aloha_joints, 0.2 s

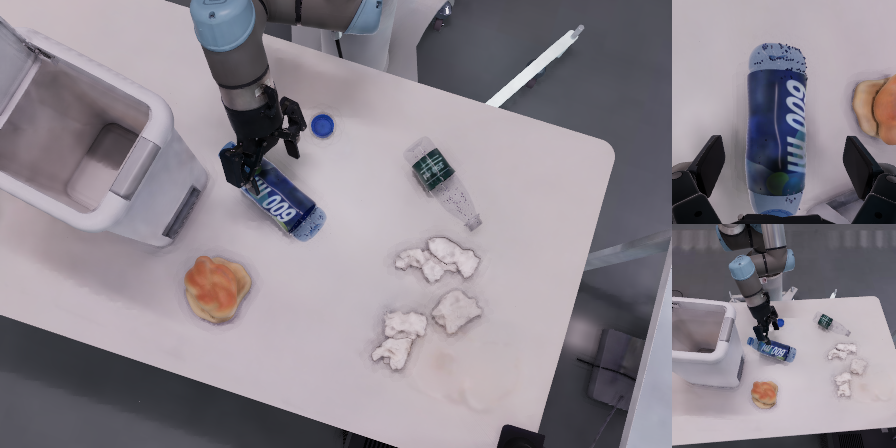R joints 129 -100 -132 -9 101 -57, 449 270 112, 23 46 -86, 95 9 30, 87. Camera 534 506 1116, -10 -11 -99, -73 68 0
[2.257, -1.739, -2.302, -0.163, 1.771, -0.995, 1.00]

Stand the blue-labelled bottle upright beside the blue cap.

[2.224, -1.790, -2.340, -0.055, 1.811, -1.023, 1.00]
